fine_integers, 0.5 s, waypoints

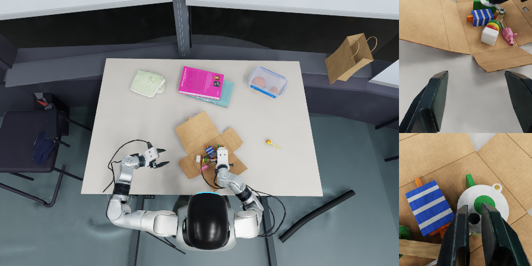R 314 -80 46, 81 2 -59, 3 -100 0, 10. L 275 183 117, 31 -80 -51, -93 -37 1, 53. Camera 57 32 1079, 33 -1 -94, 2 -100 1
31400,-8019,4624,-27875,-425,-14213,952,27510,18339,11707,19254,-12993,10918,5269

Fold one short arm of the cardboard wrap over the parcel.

31413,-8162,4580,-27894,-414,-14220,6798,27522,18322,11718,19271,-12998,10919,5378
